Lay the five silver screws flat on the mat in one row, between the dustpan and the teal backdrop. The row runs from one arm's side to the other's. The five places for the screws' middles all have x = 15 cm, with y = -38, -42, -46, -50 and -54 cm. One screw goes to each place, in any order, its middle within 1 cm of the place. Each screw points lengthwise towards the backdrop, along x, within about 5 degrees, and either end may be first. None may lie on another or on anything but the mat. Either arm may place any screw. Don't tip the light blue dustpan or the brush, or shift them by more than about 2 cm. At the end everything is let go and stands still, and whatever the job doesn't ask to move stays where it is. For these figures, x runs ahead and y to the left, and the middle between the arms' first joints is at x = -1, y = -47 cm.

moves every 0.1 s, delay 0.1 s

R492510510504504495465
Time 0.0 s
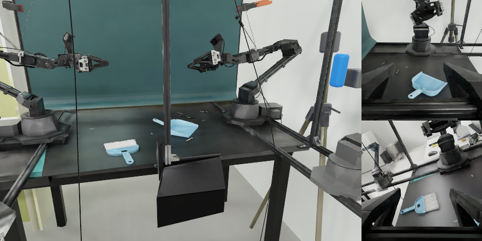C518 R510529535406502466470539587065 L425528523597499525525496403065

R485520519508508491465
R485516518508508492478
R485514519508508492495
R484514521509508491500
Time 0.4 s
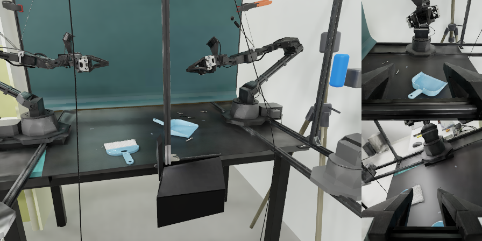C518 R507536540404514475481535592031 L425528523597499525525496403065

R486510519507507493500
R487511522508507492500
R487514524509507490500
R489511521507506492500
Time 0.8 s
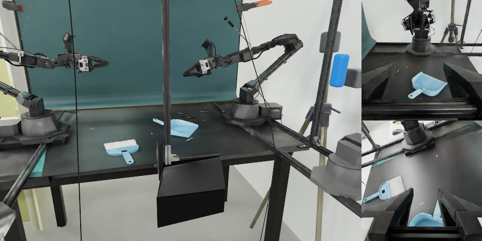C518 R503543547405528485494529596031 L425528523597499525525496403065

R490510523507506491500
R491512527508507489500
R492509523506506491500
R494509526505506490500
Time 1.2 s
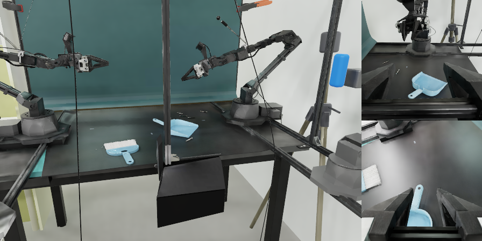C518 R500550556410542497506520598031 L425528523597499525525496403065

R494512529506506488500
R495507524504506491500
R498508526502507490500
R499510529504506488500
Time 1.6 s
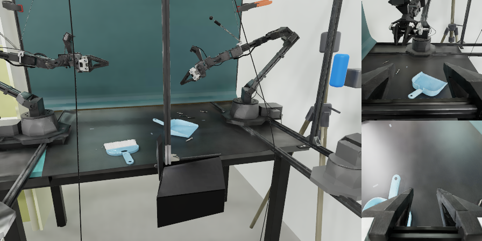C518 R500556565417556506515513598031 L425528523597499525525496403065

R499507525503506490500
R502508527502506489500
R504509529503505487500
R503507525502505489500
